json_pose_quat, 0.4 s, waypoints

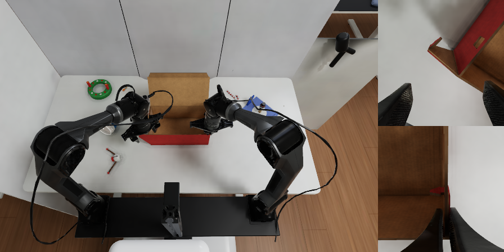R 281 -124 97, 4 0 -100, 0 -100 0, 5. L 255 133 128, 2 2 -100, 58 -82 -1, 69. Camera -143 -25 933, 48 -2 -88, -1 -100 1
{"right": {"position": [0.281, -0.124, 0.097], "rotation": [0.001, -1.000, 0.000, -0.022], "gripper": 0.005}, "left": {"position": [0.255, 0.133, 0.128], "rotation": [0.008, -0.953, -0.303, -0.013], "gripper": 0.069}}

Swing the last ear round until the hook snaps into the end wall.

{"right": {"position": [0.281, -0.123, 0.097], "gripper": 0.000}, "left": {"position": [0.267, 0.138, 0.092], "rotation": [0.009, -0.955, -0.294, -0.022], "gripper": 0.058}}
